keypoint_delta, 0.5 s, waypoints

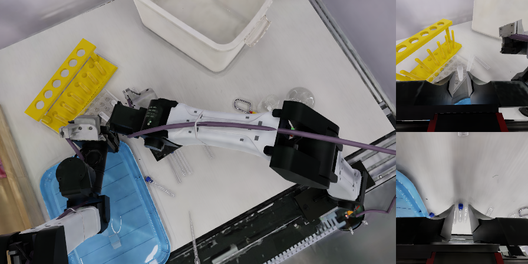R -68 742 120, -9 99 15, 84 -1 54, 35. L -229 706 185, 3 17 98, 100 -1 -3, 33. Camera 757, 1 98 21, 100 -1 0

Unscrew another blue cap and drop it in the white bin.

R496500502497500497504499502 L500497501505499499496499500
